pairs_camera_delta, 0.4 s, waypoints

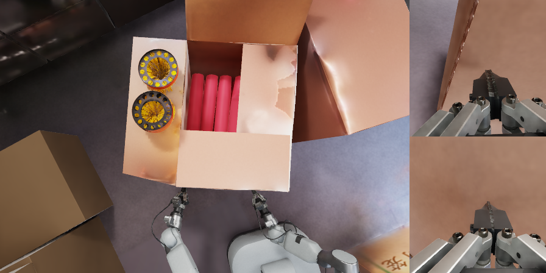R 285 301 1380, -38 -85 37, 83 -49 -27, 0. L -107 272 1302, 23 -80 56, 93 1 -37, 0. Camera 1794, 0 -8 -100

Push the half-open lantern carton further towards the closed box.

R: position x=+17 y=-6 z=+3 rotation rx=-0.1 ry=+0.2 rz=-0.1 | L: position x=+6 y=-5 z=+2 rotation rx=-0.5 ry=+0.2 rz=+0.0
